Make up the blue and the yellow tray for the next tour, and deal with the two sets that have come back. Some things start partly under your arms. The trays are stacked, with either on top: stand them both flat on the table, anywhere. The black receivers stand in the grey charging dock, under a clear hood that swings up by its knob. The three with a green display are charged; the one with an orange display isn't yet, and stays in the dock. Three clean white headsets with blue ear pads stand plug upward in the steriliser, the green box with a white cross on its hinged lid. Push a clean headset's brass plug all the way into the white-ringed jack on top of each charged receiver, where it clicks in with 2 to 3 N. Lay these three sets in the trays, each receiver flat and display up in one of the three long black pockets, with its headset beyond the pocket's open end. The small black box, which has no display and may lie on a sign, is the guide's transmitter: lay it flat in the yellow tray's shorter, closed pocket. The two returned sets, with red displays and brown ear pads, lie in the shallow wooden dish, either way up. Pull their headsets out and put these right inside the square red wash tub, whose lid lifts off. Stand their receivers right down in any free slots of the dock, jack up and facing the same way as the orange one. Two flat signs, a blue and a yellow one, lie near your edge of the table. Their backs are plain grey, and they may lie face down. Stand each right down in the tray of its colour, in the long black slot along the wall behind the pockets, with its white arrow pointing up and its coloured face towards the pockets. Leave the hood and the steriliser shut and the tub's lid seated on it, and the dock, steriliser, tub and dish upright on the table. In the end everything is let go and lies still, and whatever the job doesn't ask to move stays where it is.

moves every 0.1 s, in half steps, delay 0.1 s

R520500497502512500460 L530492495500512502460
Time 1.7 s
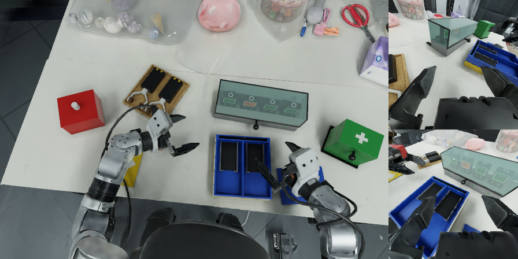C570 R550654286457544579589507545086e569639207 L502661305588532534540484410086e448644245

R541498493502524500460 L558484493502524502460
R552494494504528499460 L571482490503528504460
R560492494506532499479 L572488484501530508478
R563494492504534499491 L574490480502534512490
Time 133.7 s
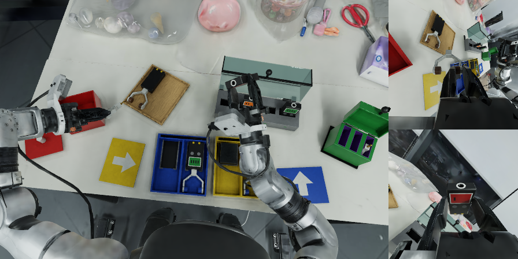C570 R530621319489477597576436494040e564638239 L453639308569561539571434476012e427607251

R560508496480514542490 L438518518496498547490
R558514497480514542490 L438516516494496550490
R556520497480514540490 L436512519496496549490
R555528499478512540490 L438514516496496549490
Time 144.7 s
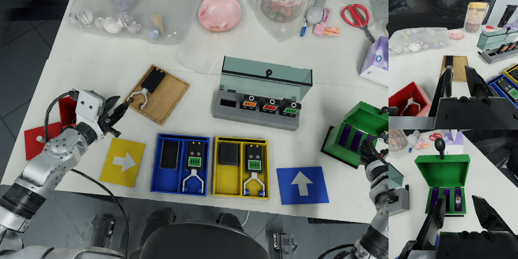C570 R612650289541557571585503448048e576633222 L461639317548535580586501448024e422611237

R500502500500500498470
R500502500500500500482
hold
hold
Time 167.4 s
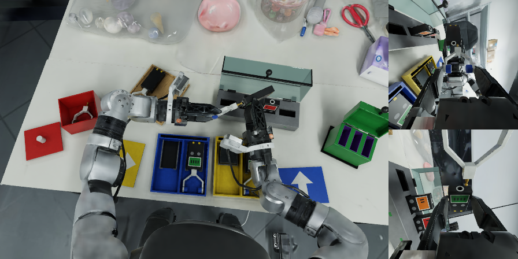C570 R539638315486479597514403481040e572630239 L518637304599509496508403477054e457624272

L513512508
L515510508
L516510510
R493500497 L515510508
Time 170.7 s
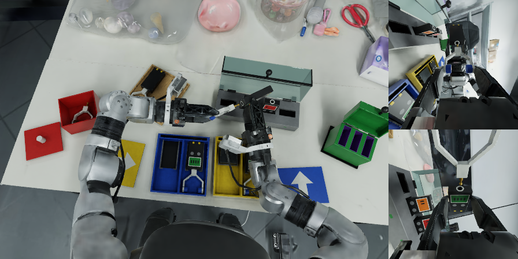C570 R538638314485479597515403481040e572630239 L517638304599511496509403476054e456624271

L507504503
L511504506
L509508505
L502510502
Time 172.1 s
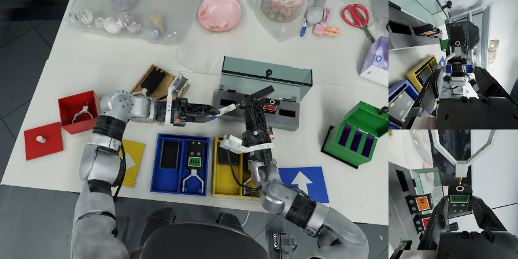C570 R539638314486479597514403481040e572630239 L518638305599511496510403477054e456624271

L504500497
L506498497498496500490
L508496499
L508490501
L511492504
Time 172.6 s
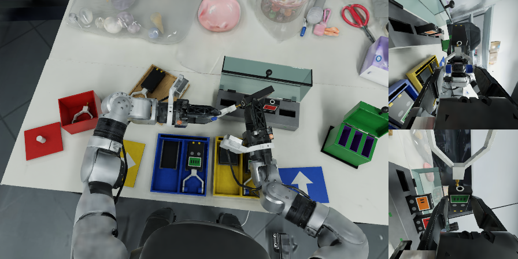C570 R539638314486479597514403481040e572630239 L518639304599512498511403478054e456625271

L513494506
L515498508
L516500510
L513500508
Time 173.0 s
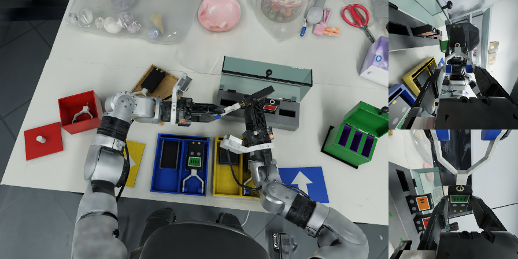C570 R539638314486479597514403481040e572630239 L521638305599511498510403478054e458625272

L513500508
L513500508
L516500510
R494498499 L509500507
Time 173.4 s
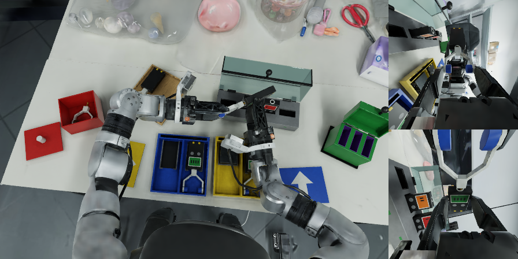C570 R540638315487479597513403481040e572630239 L523638306599511497510403479054e460623273

R489498498 L503498504
R494498499
R496498499
R496498499
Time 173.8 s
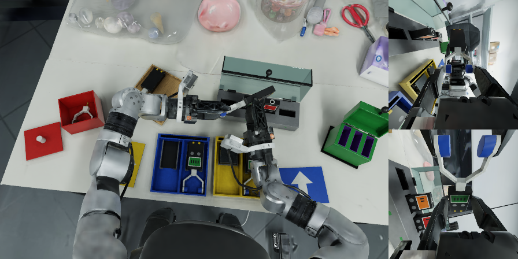C570 R539638315486479597514403481040e572630239 L524638307599511498511403478054e461623273

R496498499
hold
hold
L500498502502500498515
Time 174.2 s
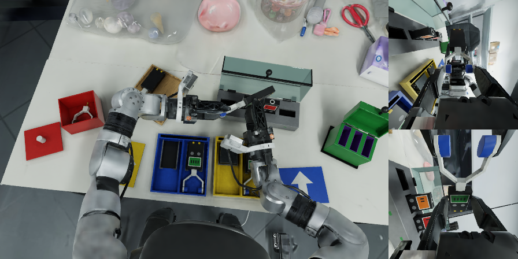C570 R539638315486479597514403481040e572630239 L523638307599511498511403478054e461623273

L500500502500500498515
L500502500500502500510
R511502504 L500506500
R511502504
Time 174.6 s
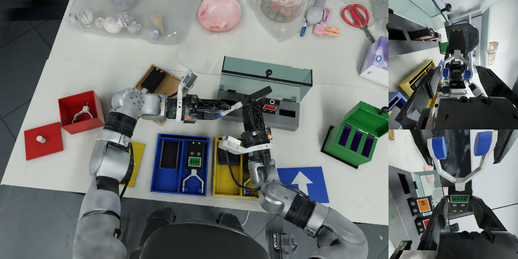C570 R538638314485479596515403481040e572630239 L523638307599510498509403478067e461623273

R509500503
R504500501 L482498501
R504500501 L460496503502498502500
R487502494490494487490 L448510515510490509500
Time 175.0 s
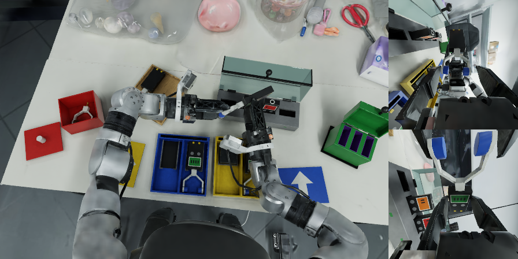C570 R538638314486479597514403481040e572629239 L522638307599511498510403478067e460622273

R469508485482488477490 L449520525519484515500
R456512477476484467490 L453528536525478518500
R451518474474484466490 L454532540530474519500
R455518473474484464490 L450536541532474521500
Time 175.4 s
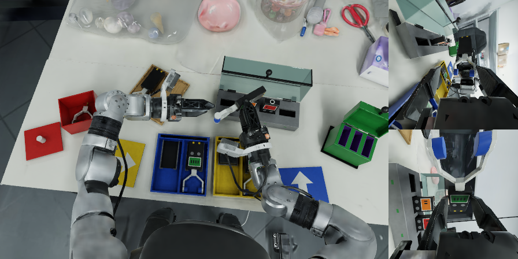C570 R534638313477491597502400491040e573625241 L513643311598520509522407470067e454624271

R455522473474482464490 L448536541534476523500
R455524473474482464490 L444534540534476525500
R457524473474484464490 L441534538532478525500
R459526472474484464490 L437530535533478527500
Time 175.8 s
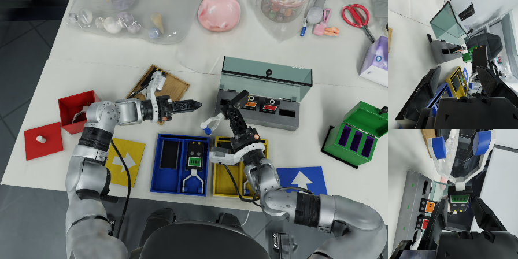C570 R526640309467511594480402505040e574618246 L504650318592530526539418458067e448627266

R459530470474484464490 L435528535535480527500
R459530470472484464490 L432526529533480529500
R459530472472484464490 L430522528535480529500
R463530474474486464490 L427520524533482529500
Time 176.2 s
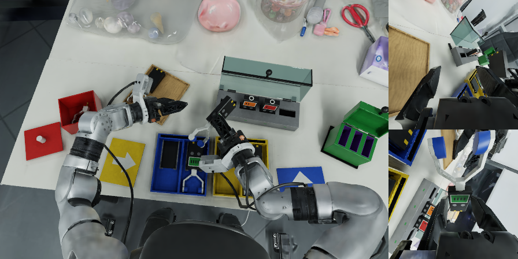C570 R518642305462533587458411515040e570611252 L493656323582538543556434450067e444629261

R461530472474484464490 L425516522535484531500
R463532474474486464490 L424516521534486533500
R465534473471486462490 L424514517534486533500
R468536475471486462490 L423512513532488533500
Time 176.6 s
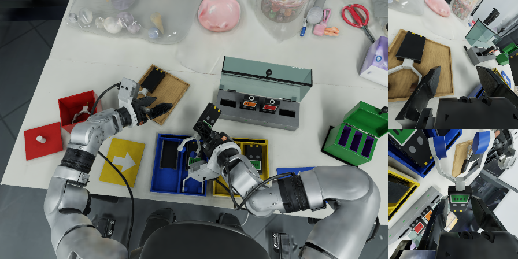C570 R510645301462552576438424521040e564604259 L481660326571542557570455445067e439630256

R472534478471488462490 L422512507532488535500
R470534479471488462490 L424512504532490537500
R468528479474488464490 L425512502530490538500
R468528481474488464490e446490517 L425510502530492538500
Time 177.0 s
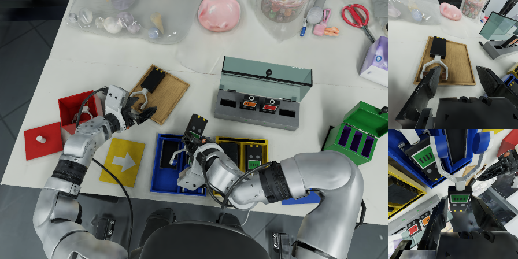C570 R503650296469572563421444524040e554599263 L469664326559544568580479444067e435630250

R468530481474488464490 L425512498531492540500
R467528483476488463490 L447508499521496527500
R467526485476488463490 L468502501511496516500
R471526486476490467490 L480500501503498508500
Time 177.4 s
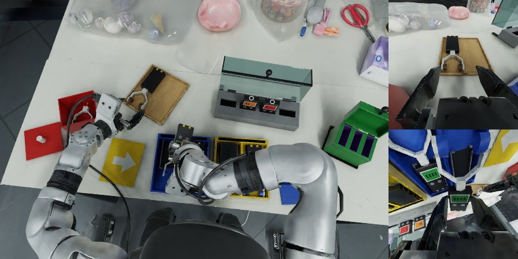C570 R495654292481585548408467521040e544598266 L460666326550543575583500445067e433631246

R476522488479492471490 L484500501501498506500
R483516493484496476490 L484500499
R491510497490498486490 L484502499
R496508501492500489490 L488502500
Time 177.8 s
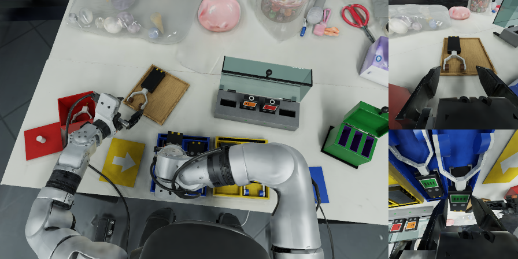C570 R490658289492592538403485517040e534597266 L459666326549543576584502445067e433631246

R494508499492500489490 L492500499
R489508498492500487490 L494502499
R492506499492500487490
R492506499492500489490
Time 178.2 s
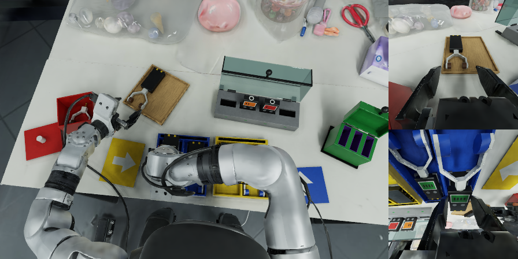C570 R488659288497594534401492515040e530598266 L458666326547544576584504446067e433630246

R492508499492498489490
R496504501495500493490
R501502504497502494490
R505500503
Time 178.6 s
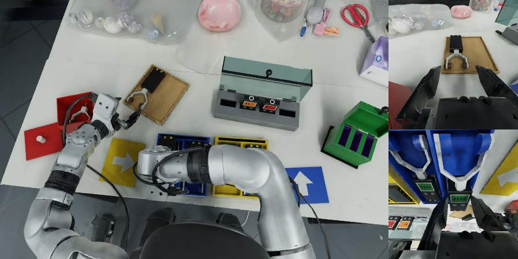C570 R486660288501595530401497512040e526599265 L458666326547544576584504446067e433630246

R503500504
R505500503
R505498503
hold
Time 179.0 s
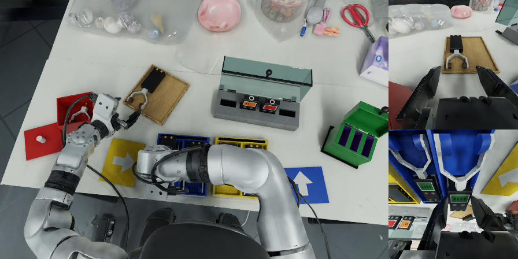C570 R486661288502595530401498513040e526599265 L458666326547544576584504446067e433630246

hold
hold
hold
hold
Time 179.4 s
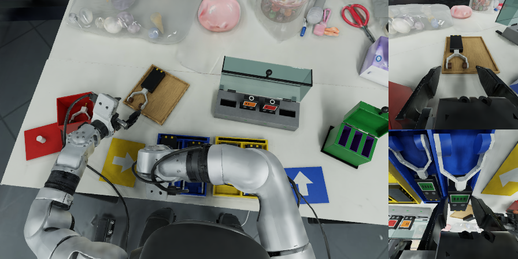C570 R486660288503595530401499513040e526599265 L458666326547544576584504446067e433631246

hold
R500512500500500502490 L506514509
R502522498501500504490 L509524517
R503526495 L511526516
R502524498 L512522514500500498500
R500520502 L513514516
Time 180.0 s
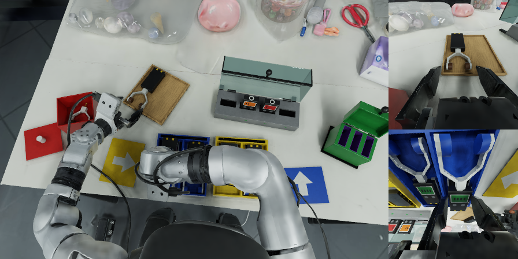C570 R487663287502596529401497514040e526601265 L459669329547544577585503447067e436632248

R498520502 L515512516
R498518502 L512510514
R500514500 L514508510
R500516498 L511502506
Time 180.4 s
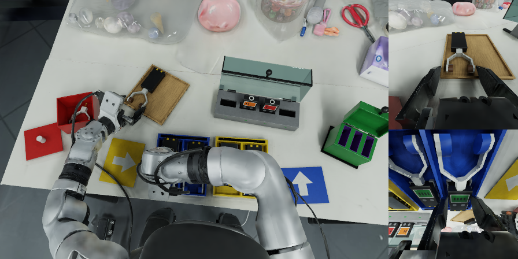C570 R487666288501595530401497515040e526602265 L460671331546543577585503448067e438634251

R499518496 L509500503
R500520498 L510498500
R498514498 L511496502
R500508498 L511496502
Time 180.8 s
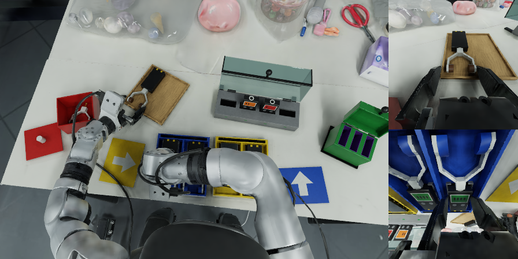C570 R487668288501596530401497515040e525604265 L460672332546544577585503448067e439634252

R500506498 L510496500
R500506498 L506498499
R500504498 L504498499
R499504496
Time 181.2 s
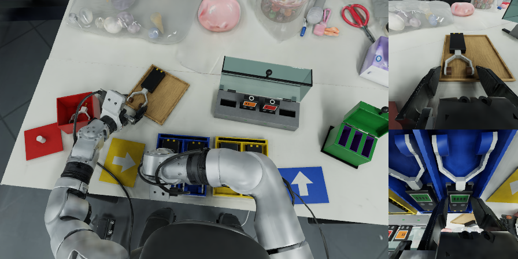C570 R487668288501595530401497515040e525604265 L461671332547543577584503446067e439634252

R499504496
R499504496
hold
hold
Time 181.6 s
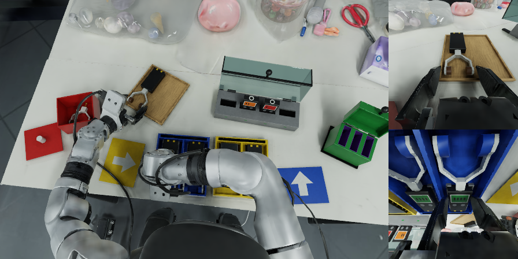C570 R487669288501595530401497514040e525604264 L461671332547543577584503446067e439634252

hold
R500500500500498500514 L500500500500500502476
R500500500500498500505 L500500500500500502476
L500500500500502500486
L498500500500500500490
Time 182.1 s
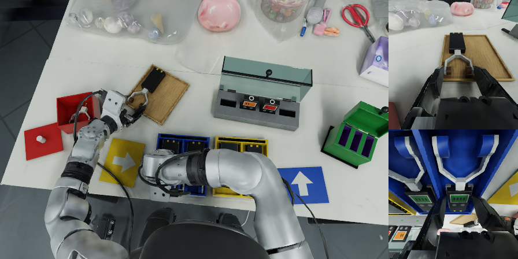C570 R487669288501595530401497513046e525604264 L461671332548543577584503446054e439634252

L496500501500500500490
L498500500500500500490
hold
R500478502502502502500
R501456504503502504500
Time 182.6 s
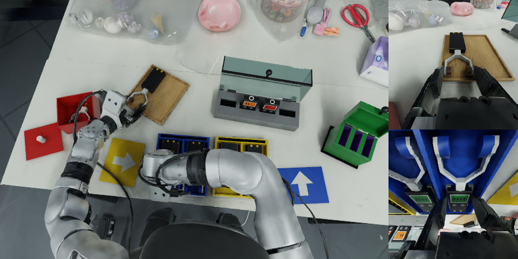C570 R487669288501595530401497513045e526604265 L461671332548543577584503446054e439633252

R504446510511506518500 L500480500
R504450510515508530500 L500460500
R506456513520508537500 L513450490491504485490
R501460516523506541500 L523448482483508470490
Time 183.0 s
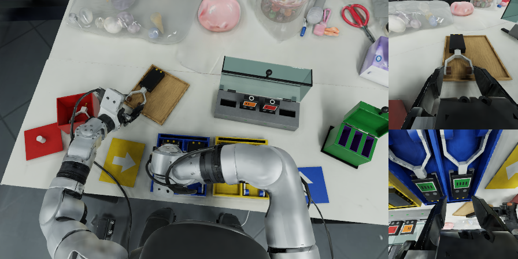C570 R489661290493593537402486517045e532599266 L460668331547545576584503445054e437632251

R503462520525508541500 L526454475479510461490
R501462516525506541500 L530462473477510459490
R503460518527506540500 L528464473477510459490
R505462519527508540500 L526464473477510459490
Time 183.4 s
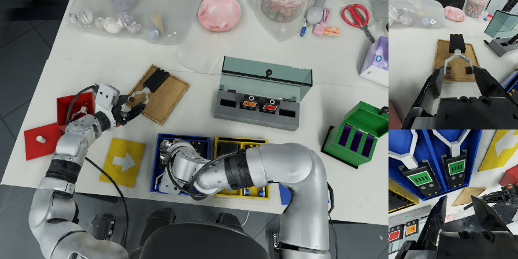C570 R492655294475583550410461519045e543599266 L464662327559544567579480443054e434629251

R506460521527508542500 L526460475479510459490
R506458521527508542500 L528456475479512459490
R508456521527508540500 L524458476479510459490
R506456521527508540500 L522458476477510459490
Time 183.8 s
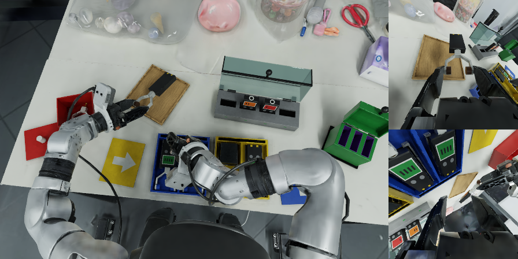C570 R495650298460567563423438517045e551603264 L469658322573539557569455443054e433627251

R506456521527508540500 L522458476477510457490
R508454523527508540500 L522458476477510457490
R508452521529508540500 L522460474477510459490
R508450521529508542500 L522458476479510459490
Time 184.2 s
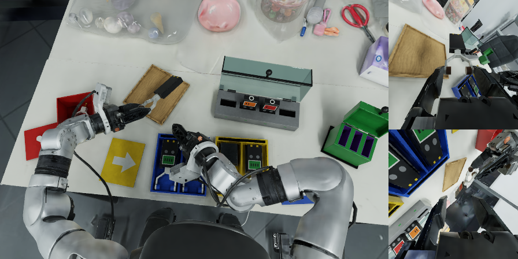C570 R497645301452547574440421512045e557609262 L473653317583529547553433448054e433626252

R506446523529508544500 L522456476479510459490
R508446525529508542500 L522456476479510457490
R510446527531508542500 L524458474477510457490
R512446524531510542500 L524458474477510457490
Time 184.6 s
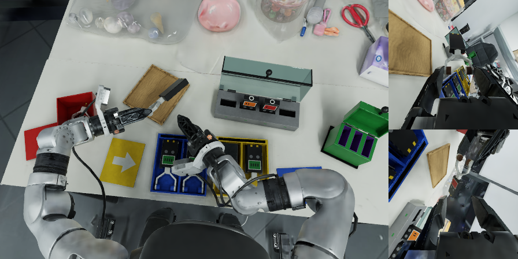C570 R499639305448523582462408502045e561616258 L476647312591517539534417456054e434626253

R514446524529510542500 L524456474477510457490
R512444524529510542500 L526454475478510455490
R505458515521504527500 L523456478481510457490
R501474508510502514500 L519460481484508462490
